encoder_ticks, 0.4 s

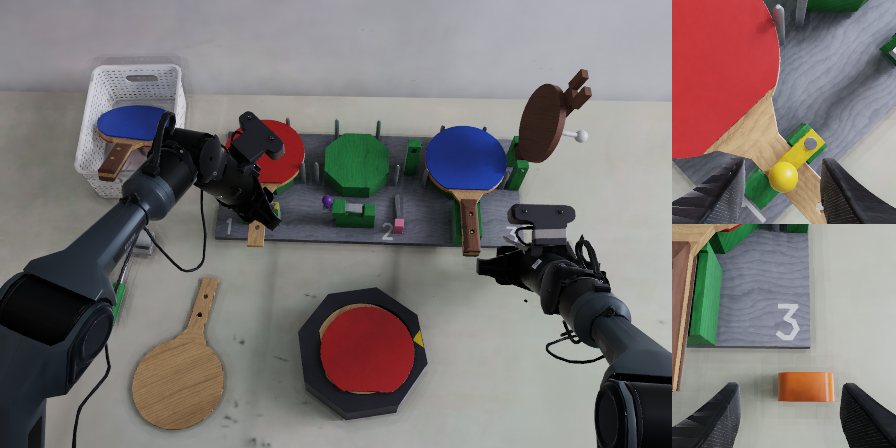R joints -1 105 -50 7 6 -9, 414 -310 61, 56 0 -83, 1 -100 1, 55. L joints -20 132 -106 -11 52 30, 486 94 84, 27 -24 -93, -70 -71 -2, 45. Camera -2 -50 946, 46 2 -89, 4 -100 0
2037,3248,1477,2123,2117,1951,55,1825,3546,845,1924,2641,2391,45

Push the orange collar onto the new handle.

2015,3281,1418,2116,2220,1943,56,1825,3546,845,1924,2641,2391,46
